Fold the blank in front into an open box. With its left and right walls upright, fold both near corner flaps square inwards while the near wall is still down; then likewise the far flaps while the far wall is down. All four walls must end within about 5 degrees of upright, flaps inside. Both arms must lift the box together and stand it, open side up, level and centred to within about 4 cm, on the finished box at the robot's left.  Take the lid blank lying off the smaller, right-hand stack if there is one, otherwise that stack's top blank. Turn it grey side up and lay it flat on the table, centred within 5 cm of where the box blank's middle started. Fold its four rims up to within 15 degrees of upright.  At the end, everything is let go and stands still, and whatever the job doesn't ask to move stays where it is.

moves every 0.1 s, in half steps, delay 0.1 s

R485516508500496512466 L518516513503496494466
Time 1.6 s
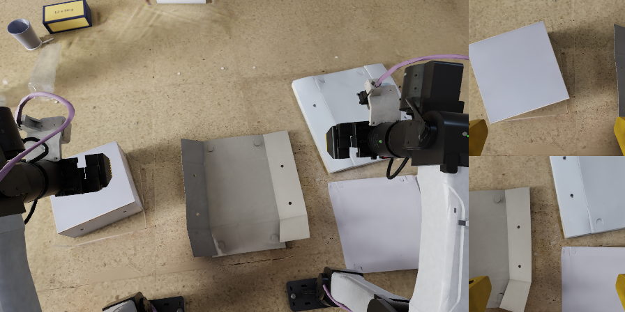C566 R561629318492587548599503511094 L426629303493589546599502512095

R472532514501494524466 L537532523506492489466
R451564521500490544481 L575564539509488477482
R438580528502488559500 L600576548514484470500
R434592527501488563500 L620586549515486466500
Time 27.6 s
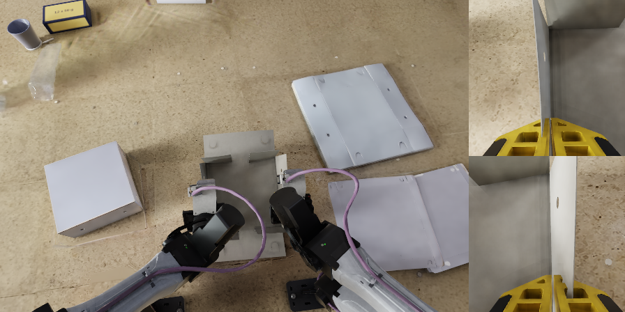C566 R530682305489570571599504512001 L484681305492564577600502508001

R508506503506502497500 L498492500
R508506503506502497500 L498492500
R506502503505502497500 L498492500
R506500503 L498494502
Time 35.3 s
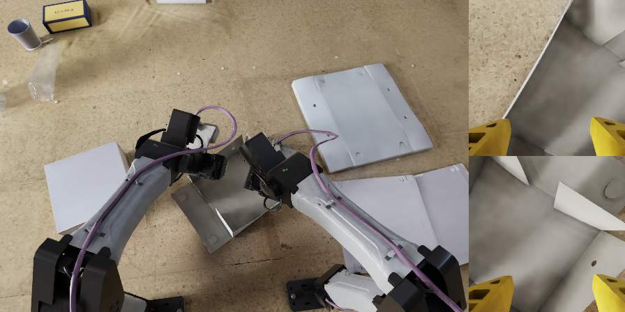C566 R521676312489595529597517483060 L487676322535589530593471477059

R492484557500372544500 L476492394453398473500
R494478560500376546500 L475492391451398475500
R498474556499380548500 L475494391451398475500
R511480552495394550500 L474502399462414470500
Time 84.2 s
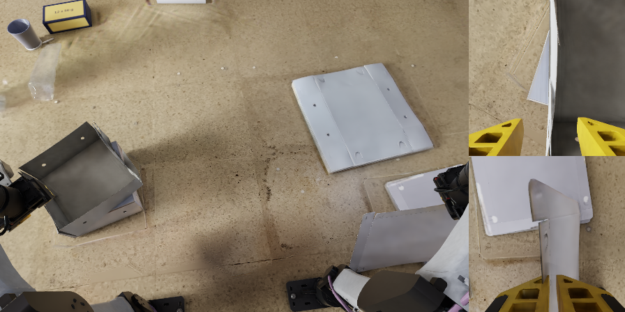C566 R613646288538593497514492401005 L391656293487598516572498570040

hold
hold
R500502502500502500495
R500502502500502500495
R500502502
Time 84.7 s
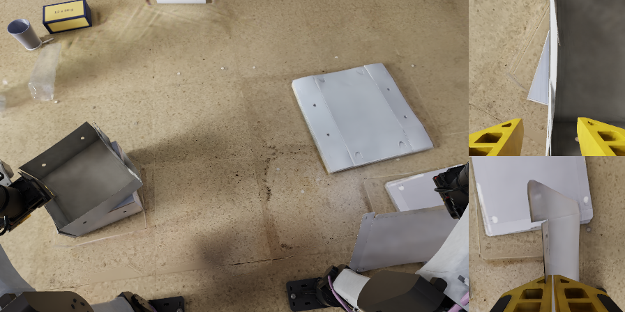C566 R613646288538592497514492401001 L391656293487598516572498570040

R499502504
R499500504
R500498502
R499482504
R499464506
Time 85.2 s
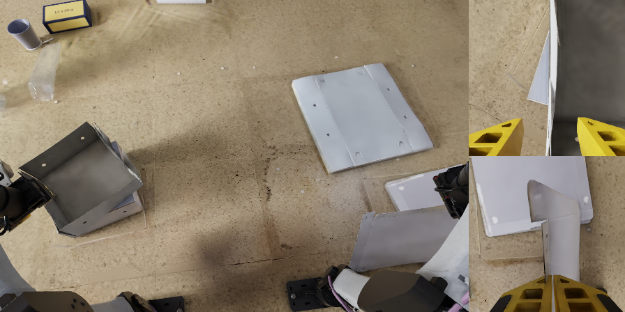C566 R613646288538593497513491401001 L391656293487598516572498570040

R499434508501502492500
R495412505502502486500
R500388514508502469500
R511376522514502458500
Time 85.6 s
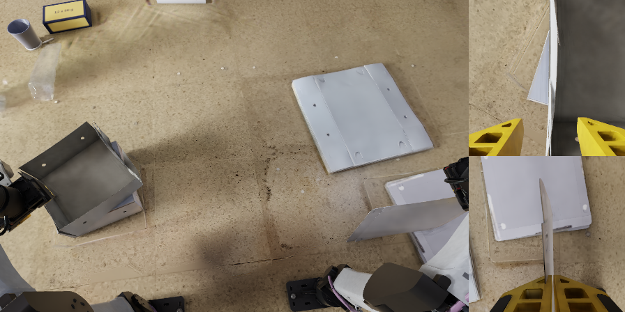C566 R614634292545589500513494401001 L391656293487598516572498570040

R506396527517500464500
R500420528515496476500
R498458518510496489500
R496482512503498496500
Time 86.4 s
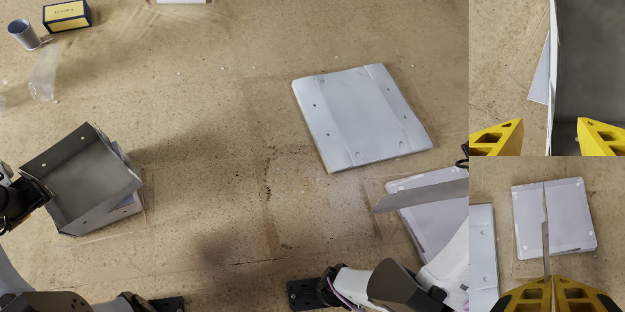C566 R615620297558581508515500401001 L391656293487598516572498570040

R498492502
R500496502
hold
hold
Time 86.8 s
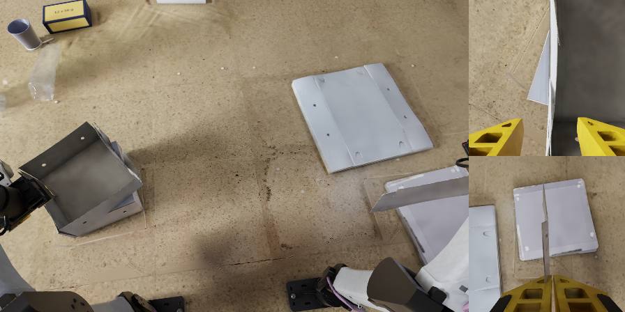C566 R615618297559580509514501401001 L391656293487598516572498570040

hold
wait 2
R471498518502478498500
R444494539503458496500
R390488565505424493500
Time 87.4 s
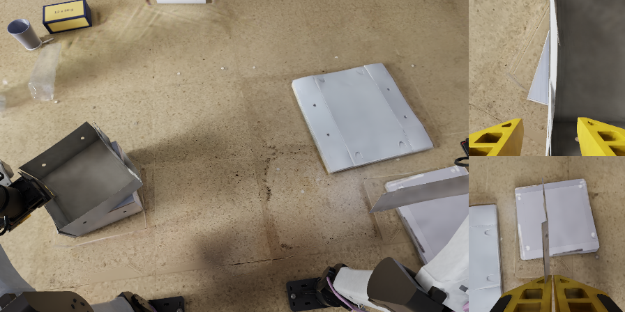C566 R612619299558580513522500402001 L391656293487598516572498570040

R351482582509400491500
R328480591511386493500
R323482595511384493500
R321484598511382495500
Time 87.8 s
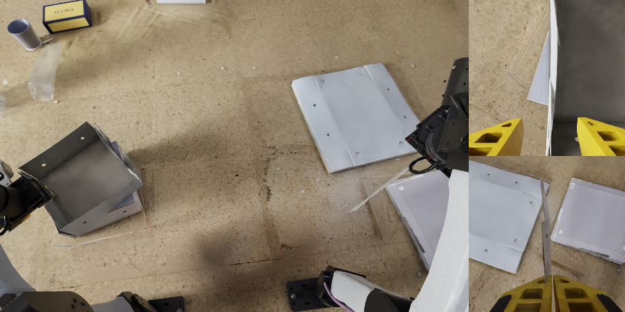C566 R585615311546576545570501428001 L391656293487598516572498570040

R314488601511378495500
R307498570507386507500
R298510541502392516500
R292520511495400523500
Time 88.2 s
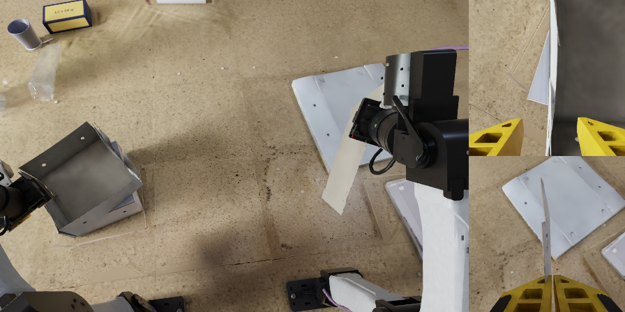C566 R559614321517575564596502472001 L391656293487598516572498570040

R289524493492406529500
R286520484494406531500
R284514482496402532500
R285510480496400532500 L514500498500498498500
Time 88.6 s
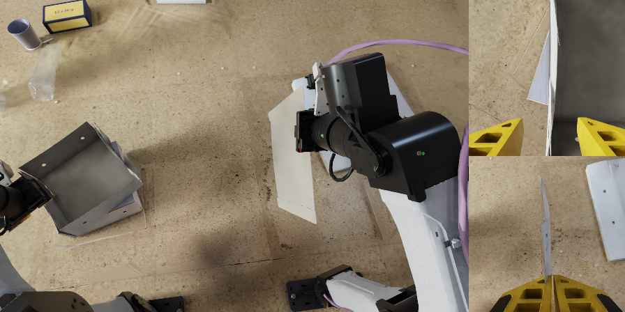C566 R524617318474578558596514525001 L391656293487598516572498570040

R283508476495400534500 L529500498501496496500
R286506470495400536500 L575502494502490488500
R291496465495400538500 L617500488504484482500
R341506466473418551500 L641492485507484481500
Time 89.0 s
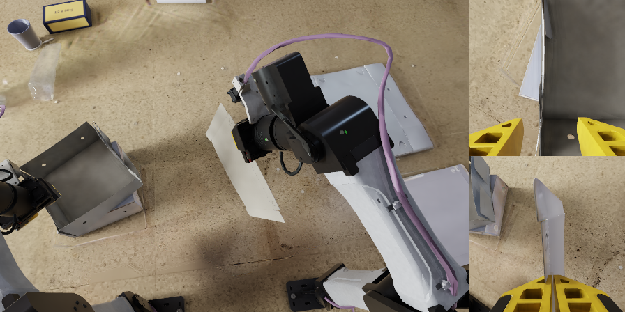C566 R497623315448578535577525559001 L396658293490598515571497570040

R390520466446434557500 L647488486509482479500
R472552496445454535500 L645492488507482479500
R532572529458468512500 L643500488505480478500
R569578556477472495500 L641502489505480477500
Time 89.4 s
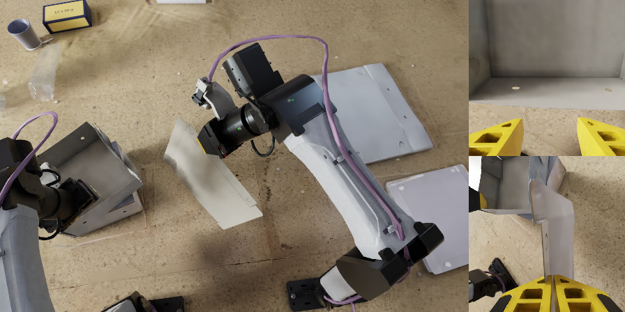C566 R485633316431572500554552566001 L423656292498598518570488571040

R584574566488472486500 L639500489505478477500
R578572577498474486500 L638498493505476477500
R576588581501476482500 L638498495505476478500
R567606586510482475500 L635498499507476477500
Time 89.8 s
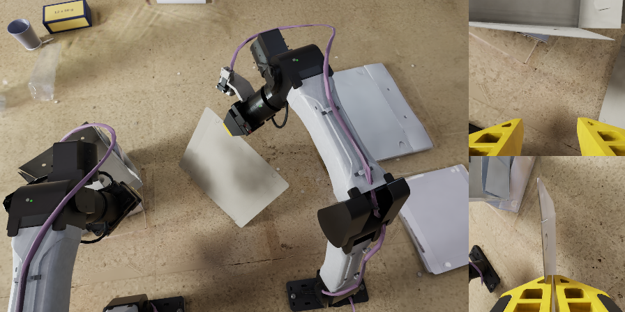C566 R496644331438578494555549568001 L444656291506598520568481571040

R560616593518486472500 L635498503509476477500
R546626587528492472500 L626508509513480476500
R537632586534494470500 L621516517516486474500
R519642565534498472500 L599542528520492471500
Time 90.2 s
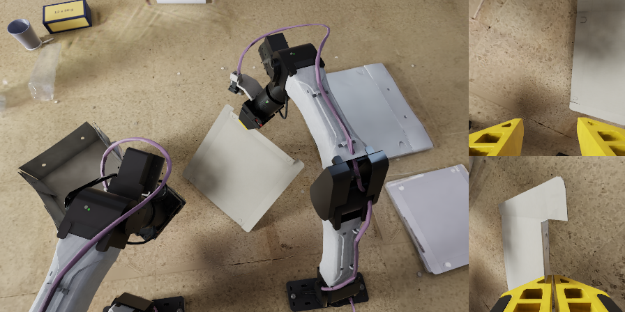C566 R506666345454589498559533574001 L469658290517596523564471571040

R506634557538500477500 L588556536525498467500
R495628534533500480500 L574574531523496469500
R487610518529498482500 L569576524521496469500
R487574508524496489500 L578568533525494465500
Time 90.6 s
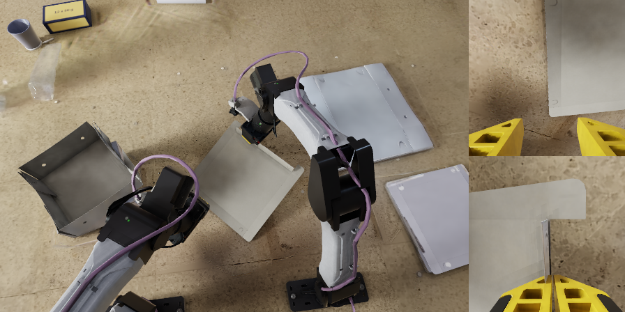C566 R509692347470595506563515577001 L480673290526593527561462569040

R488552500517498496500 L585558544530492458500
R493534489506498501500 L558560520516496472500
R497526477498498502500 L528568490499500490500
R497512481495498503500 L510544487494500497500
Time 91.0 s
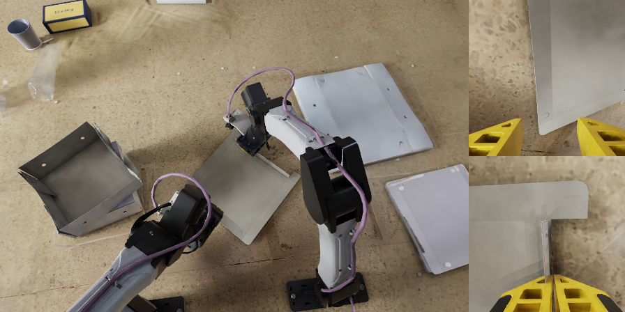C566 R509700346475596510562508578001 L487687290535589531557454568040

R496506483495498505500 L507522493
R496502485497498506500 L508502503
R496502485495498505500 L507498505
R496502485495498505500 L506500503
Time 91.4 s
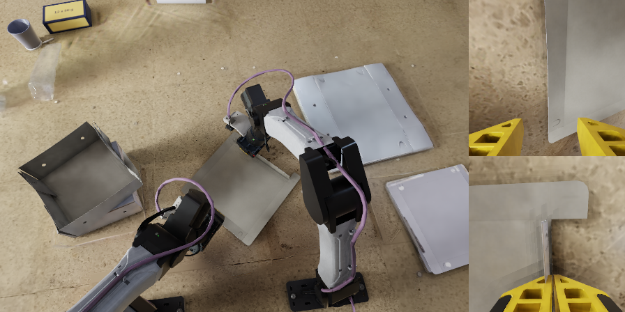C566 R509701345475596510562508578001 L487690289534589529557456569040

R496502485497498506500 L506500501
R496502485497498506500 L504502499
R496502485495498505500
R496502485493498505500
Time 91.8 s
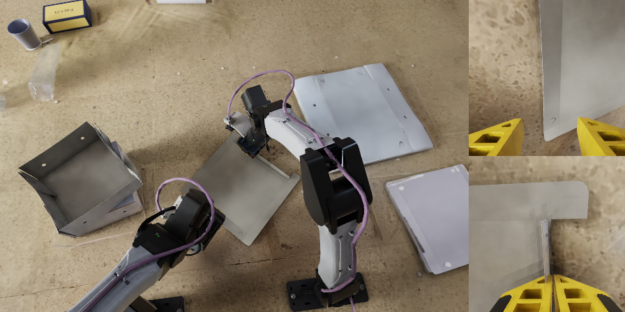C566 R509701345474596512562507578001 L487690289535589530556454569040

R496500485494498503500
R498500488
R501500492
R501500496
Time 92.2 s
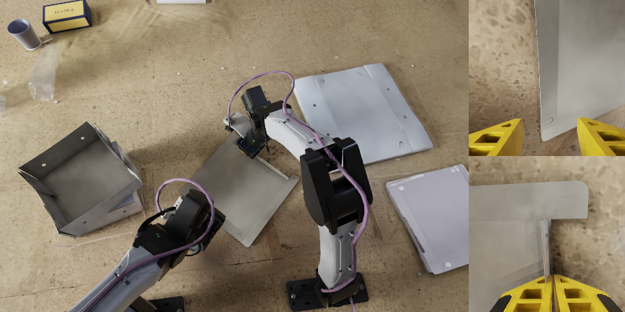C566 R508701344472596510561510578001 L487690289535589530556454569040

hold
hold
hold
R507498495495500491500 L504500501504500499500
R512498489488502482500 L508500501507500495500
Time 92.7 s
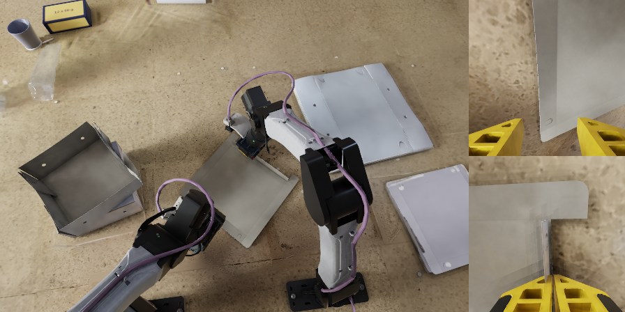C566 R508701344472595509561511578001 L488690289535589530556454569040

R519494478478502469500 L509508505509492493500
R526494475472502456500 L508512513514484490500
R507498505485502466500 L509514519516480490500
R492504525497500477500 L509514525518476490500
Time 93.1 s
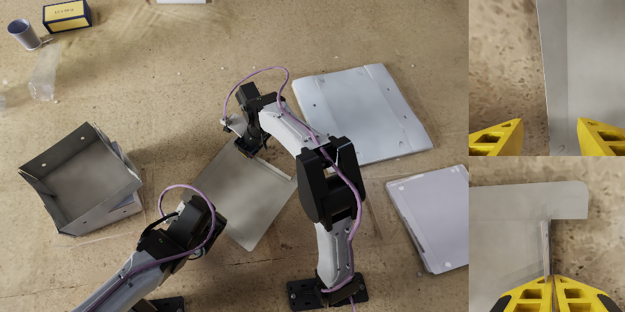C566 R508698341482598500562512578001 L489694287537588531554453570040

R494508525502502486500 L513506534521480491500
R499508524505502491500 L515504538521484491500
R503510519505502493500 L518498545524488489500
R503510519505502495500 L521492551526488487500
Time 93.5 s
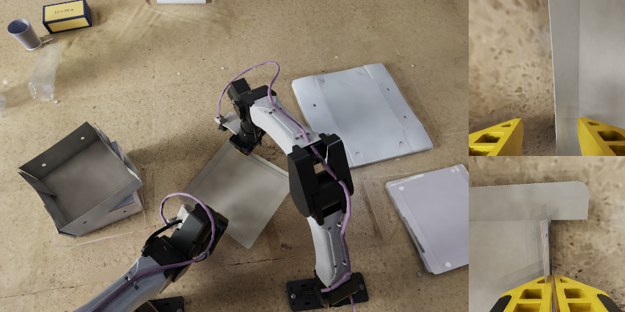C566 R507697342487599497562510578001 L490697289538584538547447570040

R503510521505502495500 L520492543522490489500
R503510521505502495500 L515492536517492492500
R501508518505502497500 L509492525513494496500
R502506514 L503492521510494497500
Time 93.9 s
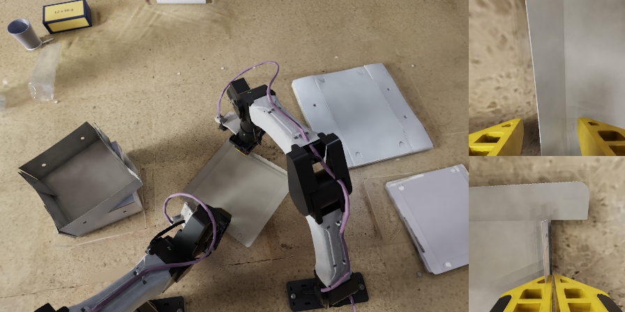C566 R507698343489599498562509578001 L493697293541579546542439568040

R501502510 L500494514508496499500
R499500508 L498496512506496501500
R499500506 L497496510504496503500
L497498510
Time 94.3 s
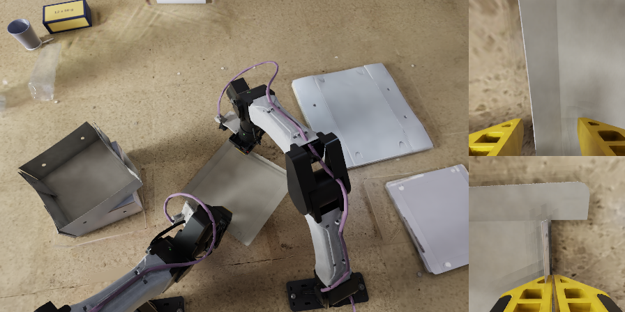C566 R507699344490599498562508578001 L493697294541578547541438567040

L499496508
L499496508
L501494506
L503494506
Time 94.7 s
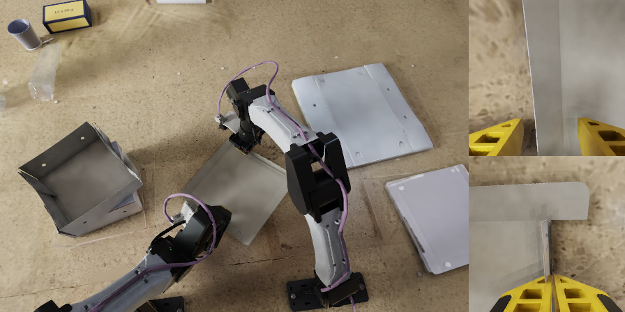C566 R507699344489599498562508578001 L492697294539578548541438567040

L503494505
L503494505
L503494505
L503494505
L502496502
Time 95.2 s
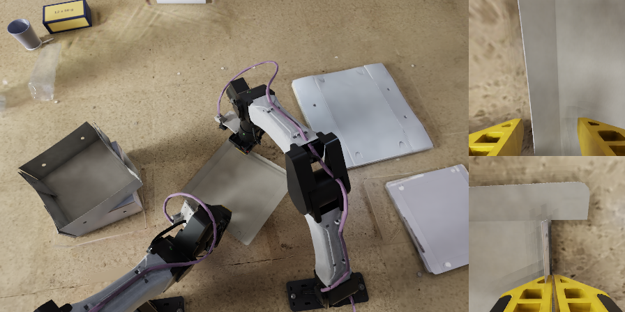C566 R507699344489599498562508578001 L493697295539578549541438567040

hold
hold
hold
L500498498500500500460
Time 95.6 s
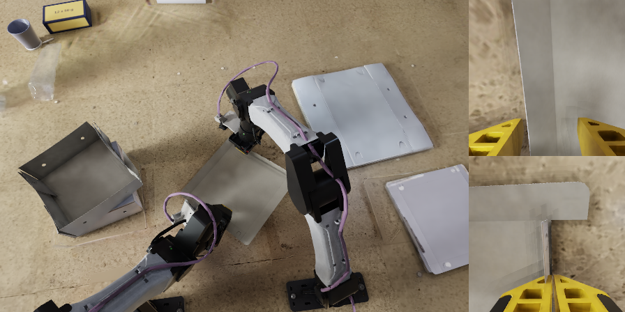C566 R507699344489599498562508578001 L493696295539578549541437567040

L500496500500500500460
L502494502502500498483
L497502492
L497502492
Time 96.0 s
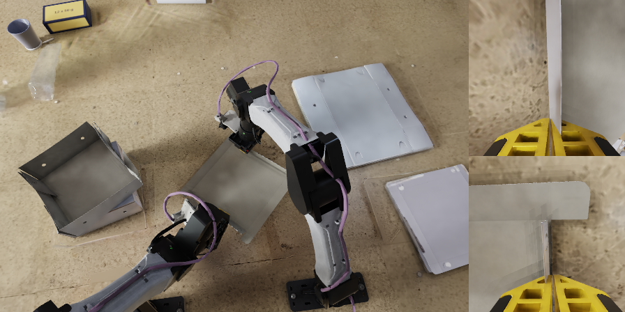C566 R507699345490599500562507578001 L493695296540577550539436567001

L497502494
L497502494
L497502494
L497502492
L497502494
L499502494
L499502496
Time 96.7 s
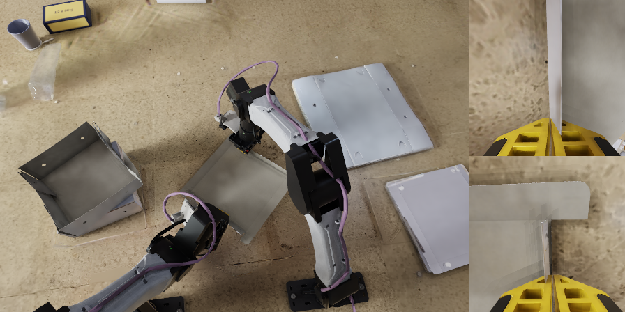C566 R507698345489599499562508578001 L493695295539577550539437567001

L499504496
L499504496
L499504496
L498504498
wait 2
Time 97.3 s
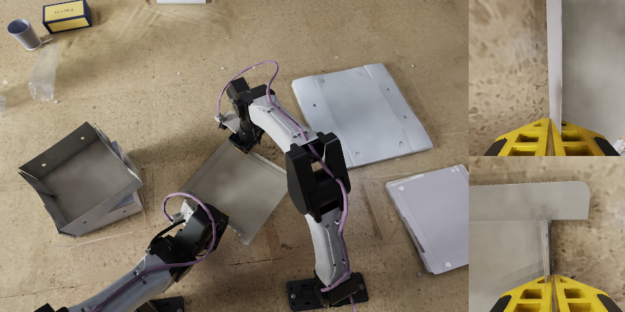C566 R507698344488599498562508578001 L492695295539577550539437567001

hold
hold
R502500500502500498540
R502502500502500498540
R502502498500500498530
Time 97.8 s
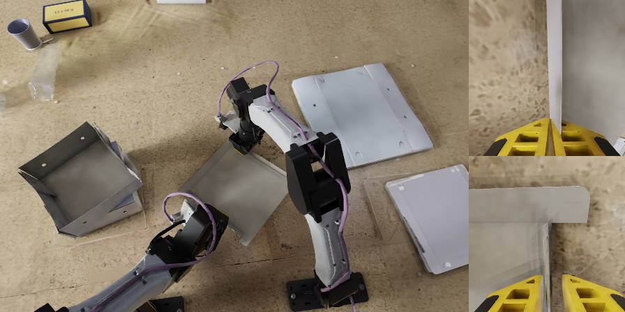C566 R507699344489599499563507577027 L492696295539577550542437565001

R501502496500498500505 L502498502496496497500
R499500496 L502498502497494495500
R499502496 L502498502497494495500
R499500496 L502498502496494497500
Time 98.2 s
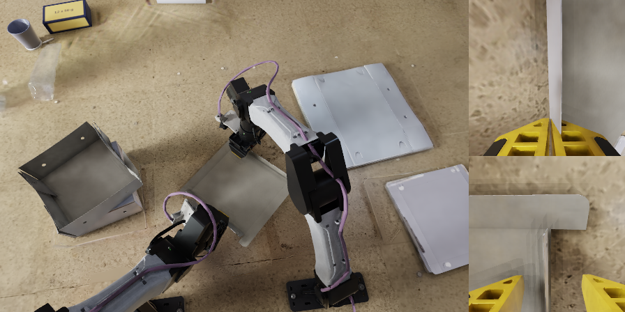C566 R507699345490600499563507577044 L493696295539577550543437565001

L502498502496496497500
R498492498
R498486500 L502498502496498501500
R504458486494498497500 L481516477470504526500
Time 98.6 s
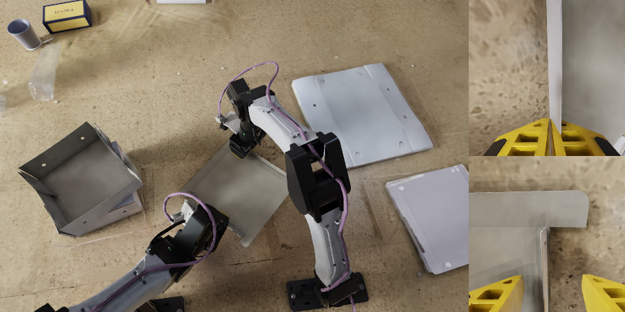C566 R507699344490600499563507577044 L493696294540578549541437566001

R510430473489498494500 L462534452443510549500
R508406475490506501500 L458530452431514559500
R503396478493512507500 L455528447429516563500
R496410471496544530500 L454520453431516563500
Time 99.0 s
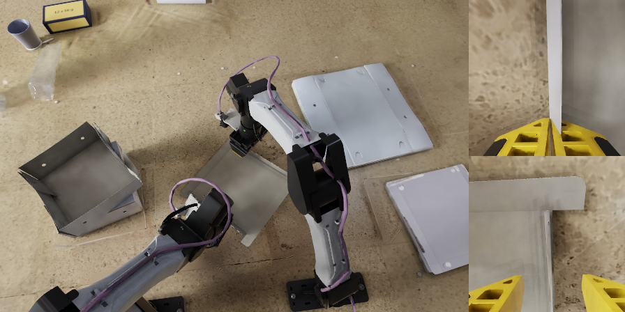C566 R508692342492600495564509576044 L494696294525593527554463576001

R486418468499574552500 L453512457431516561500
R502432440494590558500 L467510475447512547500
R516444431488594559500 L479508489463510533500
R523454424484592554500 L485506494481506520500
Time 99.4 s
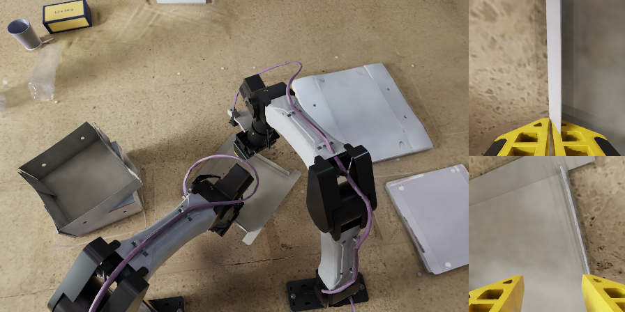C566 R511685331473596495584526547044 L494698296506600505562492578001

R523460422482590554500 L490506499493504509500
R523460424482590554500 L487506494495504507500
R522458426482590554500 L485506494495504507500
R521472434487584551500 L485506494495504507500
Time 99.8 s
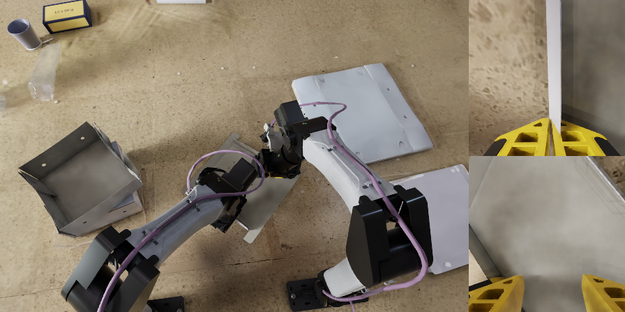C566 R519682314453588501588547501044 L495698296505600503562495578001

R522486441489576547500 L485506494495504507500
R520500444487572547500 L485508492495504507500
R521506448485574548500 L485508492495504507500
R521510452491556535500 L485506492495504507500
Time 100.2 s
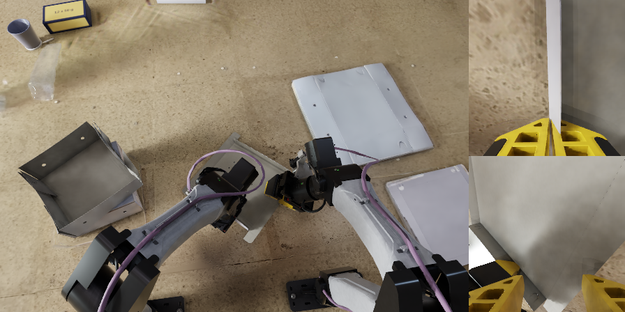C566 R525685302443581513574558467044 L495698296505600503562495578001

R520512456497536522500 L487506494497502506500
R509500481504516513500 L489502494
R500492500507506509500 L493502495
R494486511507502507500 L494502497
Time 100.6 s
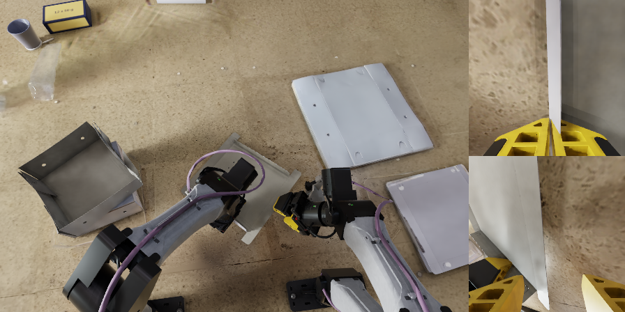C566 R529689294440577521561561450044 L494698296503600501564497577001

R494484513507502507500 L496502497
R494486511507500507500
R495486509507500505500
R497486510507500505500
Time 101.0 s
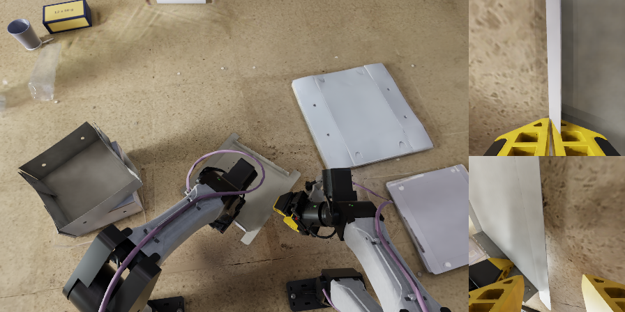C566 R529688294439576522560563450044 L494698296502600501564497577001

R497490508506500503500
R499494504
R500496502
hold
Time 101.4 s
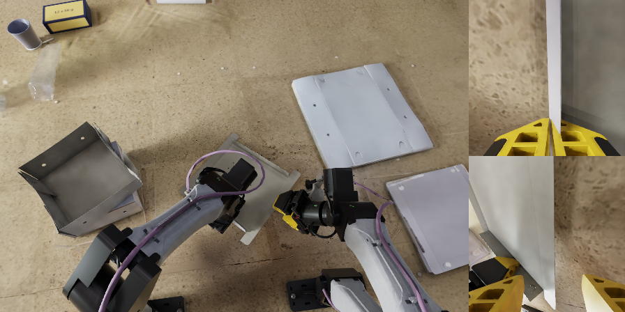C566 R529687295437574524559565451044 L493698295502600501564498577001

hold
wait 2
R499504508502500500500
R500508514504500501500
R497518522506502501500
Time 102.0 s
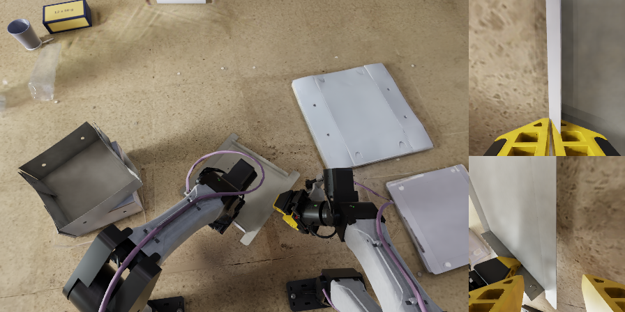C566 R528687296437574525559566452044 L493699295502600501564498577001

R492526525506502501500
R487530522502504500500
R483528518498504500500
R477522519
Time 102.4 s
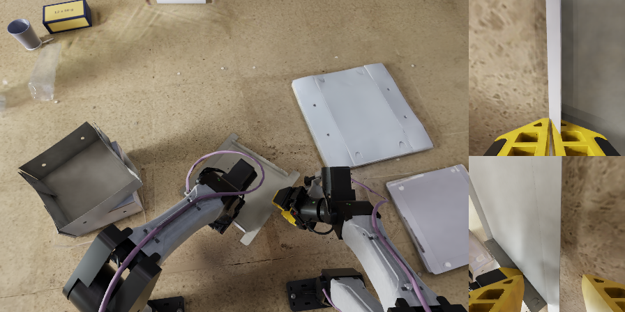C566 R527690299437573527557567452044 L493699295502600501564498577001

R475518523498506498500
R480520513497502495500
R483518504495498495500
R494516501497498494500
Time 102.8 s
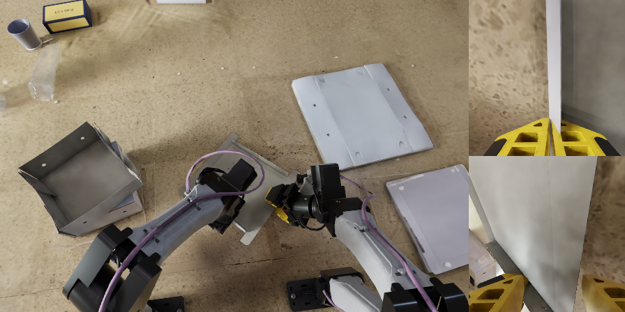C566 R523691301436572525556567452044 L493699295502600501563498577001

R498512502499500494500
R501508504501500494500
R501508504
R501508504
